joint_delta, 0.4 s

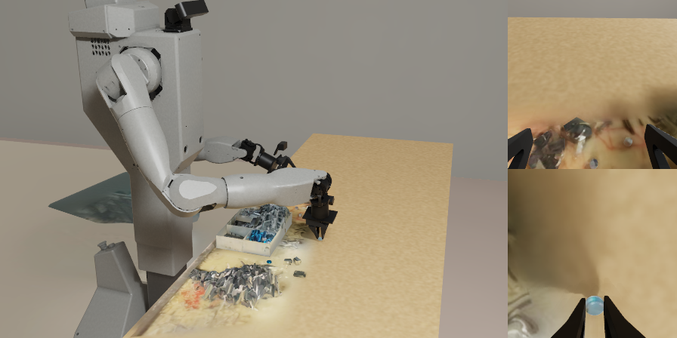R joints -37 -20 51 75 32 -40 77, 605 -6 25, 0 22 -97, 100 -4 -1, 15. L joints -32 3 2 -127 4 27 1, 437 236 131, 92 -2 -38, -2 -100 2, 89. Camera 973 -1651 874, -33 88 -34, 94 35 0

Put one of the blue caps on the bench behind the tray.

R507514493490503519490485 L500500500500500500500499
